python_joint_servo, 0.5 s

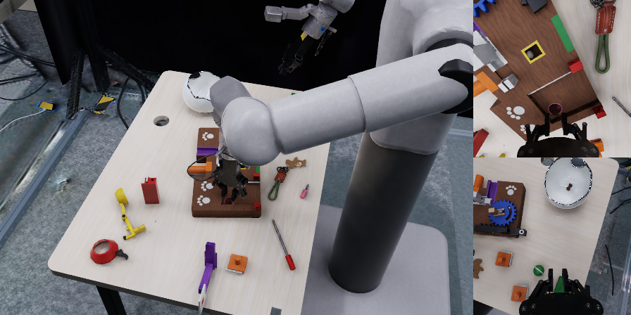R joints 21 86 -67 -124 82 20 -22, 310 -302 151, 47 17 -87, 34 -94 0, 16. L joints -74 23 116 -84 -18 47 -46, 369 112 51, 2 9 -100, -96 26 0, 20. Camera 167 853 984, 17 -67 -72, -97 -24 0
right.servo_j([0.360, 1.504, -1.169, -2.156, 1.423, 0.354, -0.387])
right.gripper.move(0.016)
left.servo_j([-1.284, 0.393, 2.027, -1.465, -0.317, 0.824, -0.810])
left.gripper.move(0.020)

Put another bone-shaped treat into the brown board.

right.gripper.move(0.014)
left.servo_j([-1.258, 0.381, 2.029, -1.431, -0.312, 0.810, -0.796])
left.gripper.move(0.015)
